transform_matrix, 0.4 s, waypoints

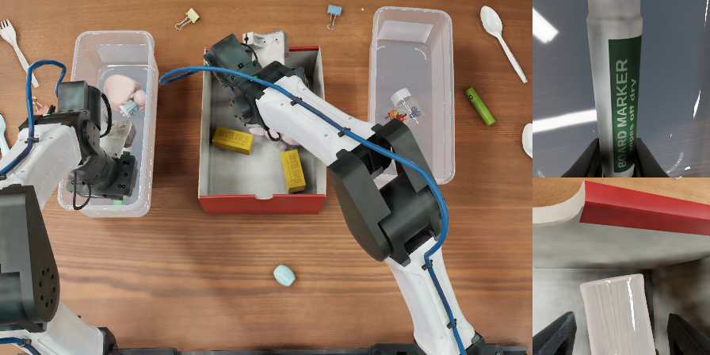R 470 -36 46, 55 -33 -77, -5 -93 37, 55. L 295 257 18, 1 -7 -100, -11 -99 7, 18. Camera 26 10 906, 31 0 -95, -1 -100 0
right matrix: 0.836 -0.046 0.547 0.470 0.166 -0.929 -0.332 -0.036 0.523 0.368 -0.769 0.046; gripper: 0.055
left matrix: 0.994 -0.112 0.008 0.295 -0.111 -0.991 -0.072 0.257 0.016 0.071 -0.997 0.018; gripper: 0.018

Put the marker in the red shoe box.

right matrix: 0.810 -0.060 0.583 0.478 0.127 -0.953 -0.276 -0.031 0.572 0.298 -0.764 0.138; gripper: 0.056
left matrix: 0.990 -0.117 0.084 0.314 -0.112 -0.992 -0.064 0.257 0.091 0.054 -0.994 0.040; gripper: 0.000
